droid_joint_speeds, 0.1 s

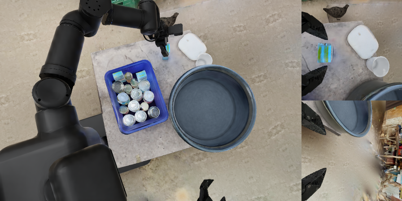R joints 7 -8 -19 -116 12 46 41, 482 -348 205, 78 19 -59, 25 -97 1, 94. L joints 115 115 89 -71 75 39 -11, 480 475 120, 33 -10 -94, -28 -96 0, 79. Camera 239 81 1113, 4 11 -99, 95 -30 1

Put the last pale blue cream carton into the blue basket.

[0.00, 0.00, 0.00, 0.00, 0.00, 0.00, 0.00, 0.00, 0.01, -0.03, 0.01, -0.04, 0.03, -0.02, 0.03, 0.59]
